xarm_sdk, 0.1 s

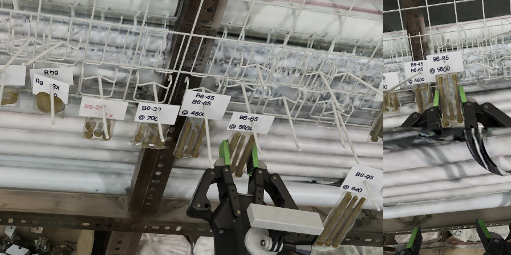R 352 -542 679, 82 2 -57, 1 -100 -2, 88. L 298 -107 835, 97 -1 24, -1 -100 0, 31. Camera -273 186 1454, 68 -26 -69, -12 -96 25
right.set_servo_cartesian([352.1, -541.6, 679.4, -178.2, -55.2, -0.7])
right.set_gripper_position(850)
left.set_servo_cartesian([297.8, -107.2, 835.4, 1.0, -75.9, 178.4])
left.set_gripper_position(304)

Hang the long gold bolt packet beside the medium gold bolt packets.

left.set_servo_cartesian([305.2, -109.1, 835.9, 0.7, -75.9, 178.4])
left.set_gripper_position(1)
